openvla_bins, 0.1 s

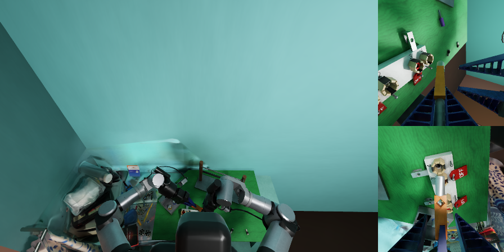R 79 462 1017, -24 63 74, -28 68 -68, 43. L 31 462 1038, 79 56 24, 54 -47 -70, 14. Camera 1267, -2 -71 -71

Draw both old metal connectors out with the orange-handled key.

142 129 130 128 122 127 108 133 127 125 131 118 135 0
